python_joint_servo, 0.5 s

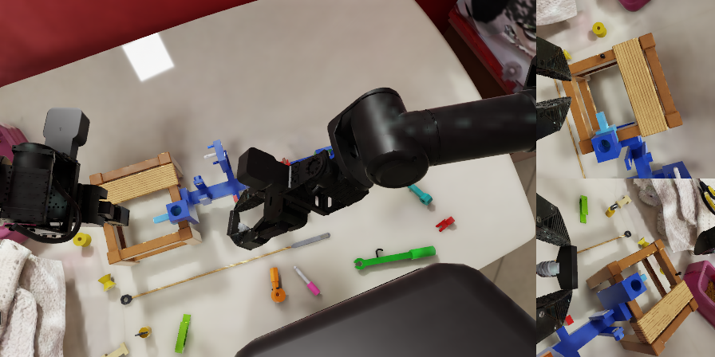R joints -59 -46 88 -123 -82 40 -13, 280 54 197, 6 66 -75, 88 -39 -27, 49. L joints -81 62 -90 -103 146 66 64, 354 260 239, 0 0 -100, -34 -94 0, 21. Camera 168 29 942, 23 -8 -97, -33 -94 0
right.servo_j([-1.031, -0.795, 1.530, -2.147, -1.427, 0.705, -0.231])
right.gripper.move(0.049)
left.servo_j([-1.406, 1.087, -1.569, -1.801, 2.553, 1.146, 1.120])
left.gripper.move(0.021)

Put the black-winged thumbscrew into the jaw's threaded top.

right.servo_j([-0.964, -0.750, 1.555, -1.992, -1.008, 0.351, 0.127])
right.gripper.move(0.006)
left.gripper.move(0.020)
